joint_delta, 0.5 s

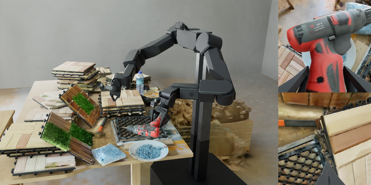R joints -65 -3 92 -49 -64 -81 84, 528 -51 173, 4 -33 -94, -40 -87 29, 0. L joints 20 -54 -41 107 60 62 -49, 417 396 187, 50 23 -83, 42 -91 1, 57. Camera 984 1687 878, -32 -88 -34, -94 34 0

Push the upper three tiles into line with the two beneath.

R479468530560385492437500 L500500500500500500500459
